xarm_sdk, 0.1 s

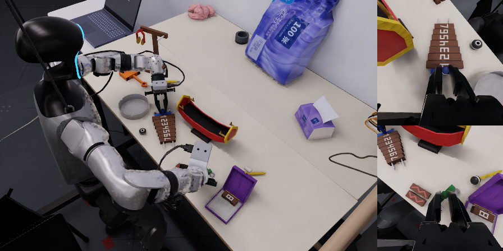R 281 -221 58, 49 46 -74, 70 -71 2, 13. L 296 90 32, -22 -65 -73, -95 31 0, 14. Camera -8 -657 851, 32 58 -75, 88 -48 0
right.set_servo_cartesian([280.5, -220.6, 57.8, 178.8, -42.2, 45.5])
right.set_gripper_position(137)
left.set_servo_cartesian([296.3, 89.7, 31.7, 179.8, -43.2, -108.2])
left.set_gripper_position(141)

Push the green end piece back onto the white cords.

right.set_servo_cartesian([263.6, -161.6, 78.3, 180.3, -42.5, 37.9])
right.set_gripper_position(0)
left.set_servo_cartesian([296.3, 89.6, 31.8, 179.9, -43.2, -108.2])
left.set_gripper_position(0)
